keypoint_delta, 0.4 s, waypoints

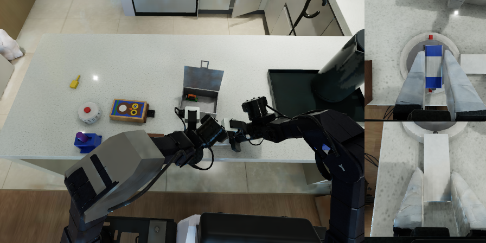R 116 674 255, -82 58 1, 1 -1 100, 26. L 26 626 259, 2 80 60, 100 -1 -2, 16. Camera 691, 0 90 43, 100 0 0

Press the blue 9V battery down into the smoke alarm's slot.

R500501499502501524502502473 L500502502482502499514501498
